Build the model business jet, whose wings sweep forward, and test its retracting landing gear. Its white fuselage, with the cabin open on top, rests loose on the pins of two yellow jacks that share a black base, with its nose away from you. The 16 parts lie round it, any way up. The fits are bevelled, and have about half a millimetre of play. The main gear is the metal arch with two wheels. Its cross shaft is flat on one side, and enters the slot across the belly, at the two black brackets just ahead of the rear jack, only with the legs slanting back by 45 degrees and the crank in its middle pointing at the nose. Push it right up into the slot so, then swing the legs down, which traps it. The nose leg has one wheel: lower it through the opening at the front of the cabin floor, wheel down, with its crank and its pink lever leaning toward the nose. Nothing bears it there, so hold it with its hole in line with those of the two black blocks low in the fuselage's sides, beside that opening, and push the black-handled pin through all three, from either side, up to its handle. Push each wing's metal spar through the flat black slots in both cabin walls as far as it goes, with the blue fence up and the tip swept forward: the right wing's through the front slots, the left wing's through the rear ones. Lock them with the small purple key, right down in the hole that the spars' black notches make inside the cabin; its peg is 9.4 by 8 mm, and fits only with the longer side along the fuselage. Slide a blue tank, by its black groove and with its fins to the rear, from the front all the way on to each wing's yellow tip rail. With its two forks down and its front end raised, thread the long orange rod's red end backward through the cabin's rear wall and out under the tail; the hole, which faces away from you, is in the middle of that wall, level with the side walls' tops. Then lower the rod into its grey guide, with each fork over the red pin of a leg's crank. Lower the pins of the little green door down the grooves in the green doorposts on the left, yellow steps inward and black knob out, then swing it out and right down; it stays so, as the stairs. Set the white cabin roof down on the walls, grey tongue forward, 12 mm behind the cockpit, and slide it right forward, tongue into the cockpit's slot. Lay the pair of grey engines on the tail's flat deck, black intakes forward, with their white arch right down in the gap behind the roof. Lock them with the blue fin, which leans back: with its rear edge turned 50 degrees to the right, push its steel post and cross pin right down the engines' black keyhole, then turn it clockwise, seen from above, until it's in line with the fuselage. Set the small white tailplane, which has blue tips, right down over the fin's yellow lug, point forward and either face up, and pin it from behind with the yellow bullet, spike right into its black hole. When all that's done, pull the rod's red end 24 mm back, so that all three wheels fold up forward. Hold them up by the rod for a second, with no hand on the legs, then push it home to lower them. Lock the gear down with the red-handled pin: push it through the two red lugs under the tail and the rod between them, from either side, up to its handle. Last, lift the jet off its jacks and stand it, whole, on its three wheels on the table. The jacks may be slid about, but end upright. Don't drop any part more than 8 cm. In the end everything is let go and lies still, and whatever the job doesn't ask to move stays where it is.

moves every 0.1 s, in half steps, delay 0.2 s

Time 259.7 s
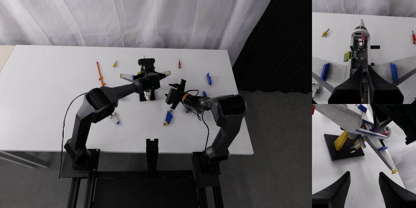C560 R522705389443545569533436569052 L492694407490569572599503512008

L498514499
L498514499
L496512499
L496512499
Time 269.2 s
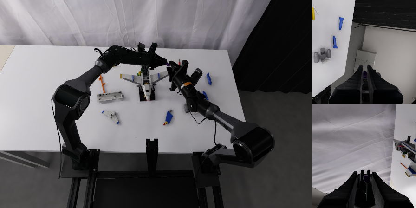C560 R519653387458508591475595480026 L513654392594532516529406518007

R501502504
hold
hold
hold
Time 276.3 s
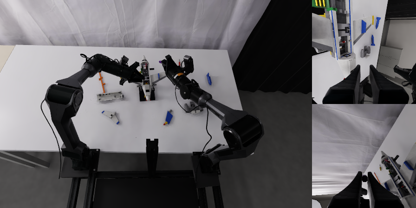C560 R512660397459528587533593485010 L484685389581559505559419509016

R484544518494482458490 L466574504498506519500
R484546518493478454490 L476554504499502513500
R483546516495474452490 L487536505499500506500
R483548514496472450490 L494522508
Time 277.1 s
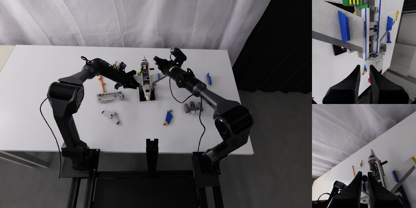C560 R507667403457546577572569499010 L478696388575566500566425506016

R483544508496466458490 L499506504
R483544506496466460490
R484544504497464462490
R486544501499462461490
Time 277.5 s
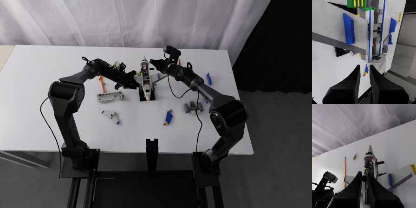C560 R503672405454556569585550516010 L478698388574567501567426507016

R486544501497462462490
R485542499498462466490
R487540497498460467490
R489542497498458467490
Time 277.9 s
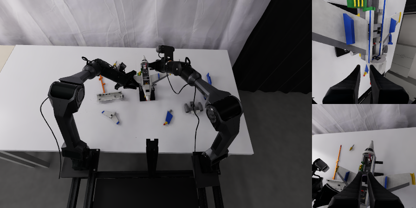C560 R501675406452563561588533536010 L478698388574567501567426507016

R486540495499458469490
R486538493499458471490
R488538493499458471490
R489536490500456473490
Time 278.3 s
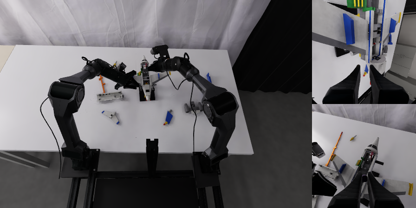C560 R499679407450569552581517557010 L478698388574567501567426507016

R489536490498456476490
R491536488499454478490
R491536488499454480490
R492534485501454479490
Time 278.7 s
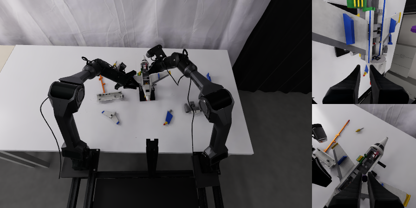C560 R497681407448574543568506573010 L478698388574567501567426507016

R492532483502454481490
R494530483502454483490
R494530483500452484490
R494530483501452485490
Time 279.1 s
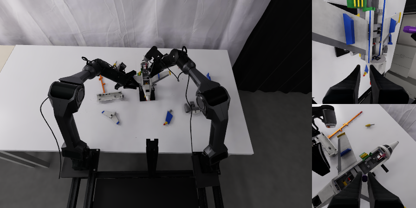C560 R496684407446577532545494589010 L478698388574567501567426507016

R495530481501452487490
R497528478502452489490
R497526478502452489490
R497526478502450491490
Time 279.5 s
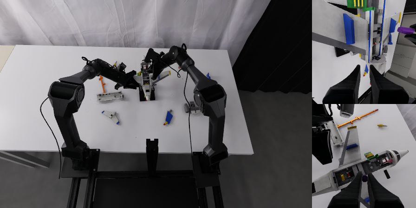C560 R495686406444580522519487597010 L478698388574567501567426507016

R499526478502450491490
R498530482499462494490
R495530487495476497490
R494530491493486498490
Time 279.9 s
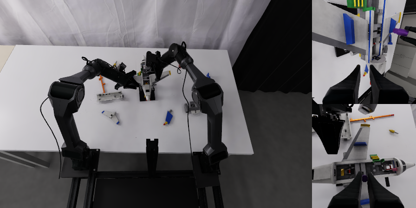C560 R494688405443581514497481598010 L478698388574567501567426507016

R494528491491490498490
R492528492491492498490
R493526489492492500490
R495522487492494500490
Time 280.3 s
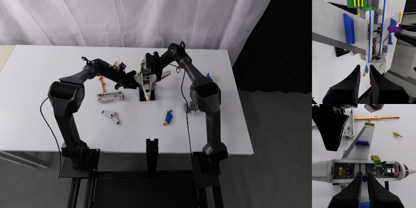C560 R493691406443581512491480598010 L478698388574567501567426507016

R496518484492496500490
R497514486489496498490
R496516484489498498490
R498514484489498498490
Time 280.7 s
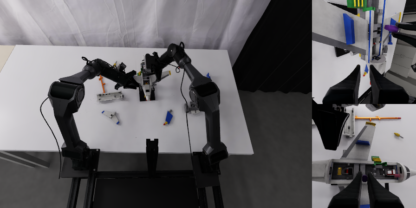C560 R493691407442581511490479597010 L478698388574567501567426507016

R498516484489498498490
R498516484491498498490
R499512488494498499490
R499506494
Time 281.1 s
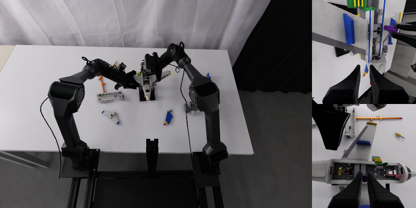C560 R493693406443582508488482598010 L478698388574567501567426507016

hold
hold
hold
hold
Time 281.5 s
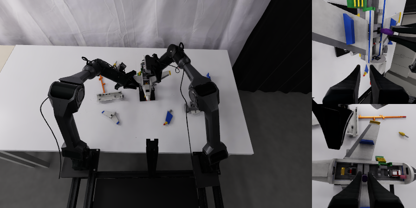C560 R493694405443582507488483598010 L478698388574567501567426507016

hold
R502502500496500499490
R504508501489498498490
R504506499491498498490
R502504500496498499490
R503498503
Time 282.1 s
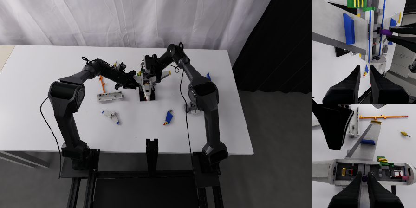C560 R493695404443582504487487598010 L478698388574567501567426507016

R503498503
R503498503
R505498503
R505498503
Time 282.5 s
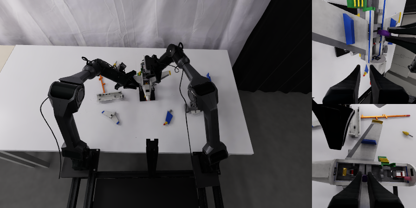C560 R493695404443582503487487598010 L478698388574567501567426507016

R505498503
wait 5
R500504498
R500508498
R500510498
R498510499
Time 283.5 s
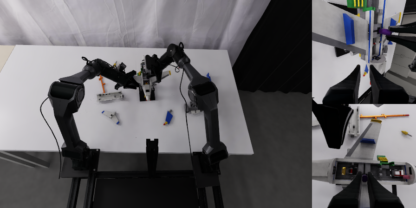C560 R493695405443582504488487598010 L478698388574567501567426507016

R498508499
R498506499
R498504499
R498504499
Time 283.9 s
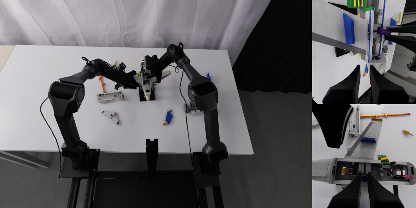C560 R493696405443582503487487598010 L478698388574567501567426507016

R500504498
R500504500
hold
R498508500500498498490
R499512502498496499490
R499510502
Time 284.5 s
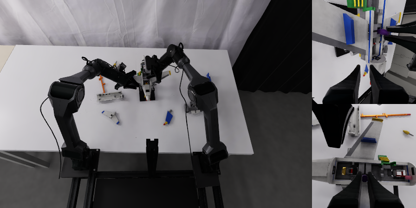C560 R493696405443582503487487598010 L478698388574567501567426507016

R500508502
R500502500
hold
hold
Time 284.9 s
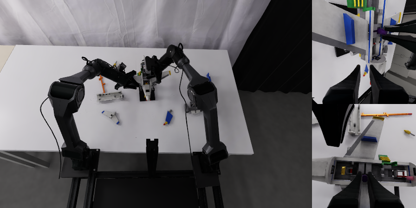C560 R493697405443582502486487598010 L478698388574567501567426507016

R500502500500500500514
R500502500500500500514
R500502500500500500511
hold
hold
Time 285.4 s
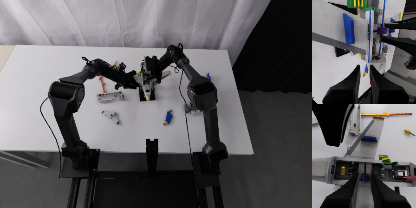C560 R493698405443582502486488598022 L478698388574567501567426507016

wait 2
R510484500
R522470497
R520470499
R515472503
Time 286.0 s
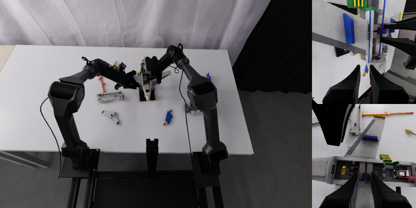C560 R494698404444583501486489598022 L478698388574567501567426507016

R507478502
R504484501
R502486501
R502488501
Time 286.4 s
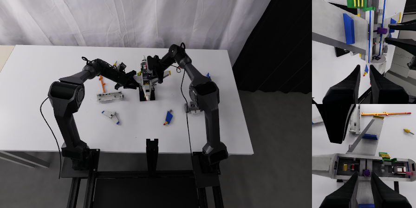C560 R496695404443582503487487598022 L478698388574567501567426507016

R502492501
R502496500
hold
hold
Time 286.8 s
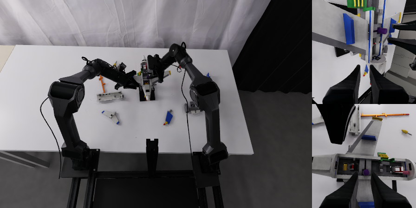C560 R496694405443582504487486598022 L478698388574567501567426507016

hold
R523492492498512500500
R544486487498524500500
R565478487498538500500
R574474492500548500500
R554480501502538500500
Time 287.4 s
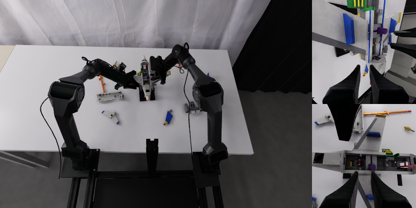C560 R502692400444583505494490599022 L478698388574567501567426507016

R558490502502540500500
R569498498500544498500
R556502501500536498500
R561508504501538498500
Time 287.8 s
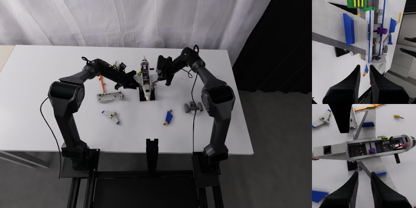C560 R512689397446583515515492599022 L478698388574567501567426507016

R570518500499540496500
R560518502501534496500
R566522503499536496500
R572526499499540496500
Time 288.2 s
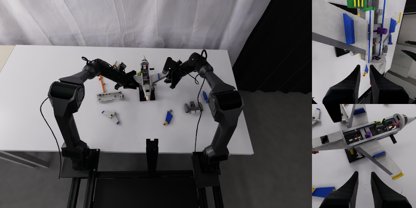C560 R522691394450584523535495594022 L478698388574567501567426507016

R562522502501534496500
R566524501501536496500
R574526499499540496500
R564522499499534496500
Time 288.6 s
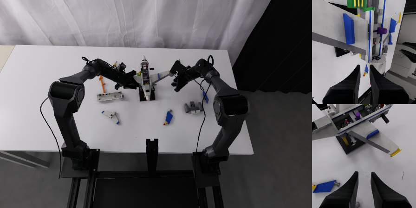C560 R530694392455585528549497587022 L478698388574567501567426507016

R568524500499536496500
R575526496499540494500
R565524499501534494500
R569524498499536494500
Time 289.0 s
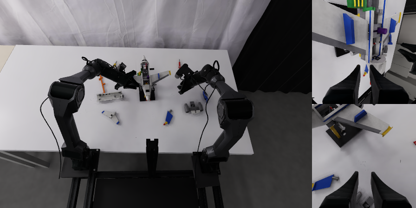C560 R542699389462586534567500574022 L478698388574567501567426507016

R575526496499538494500
R565522499499534496500
R571524497499536494500
R577526494499538494500
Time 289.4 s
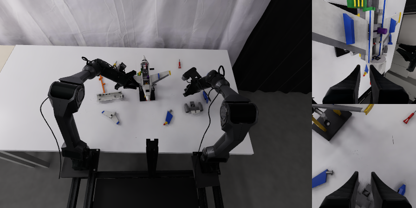C560 R550702386469588537578502562022 L478698388574567501567426507016

R567522496501532494500
R571524495499534494500
R577526494499538494500
R567522496499534494500
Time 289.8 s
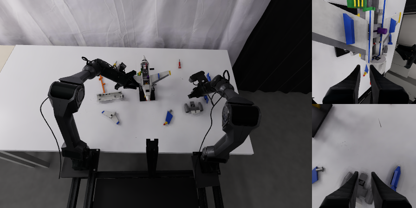C560 R561707383477589539589503545022 L478698388574567501567426507016

R565520497498532492500
R561518498501528494500
R561518498501528494500
R553516498501524494500
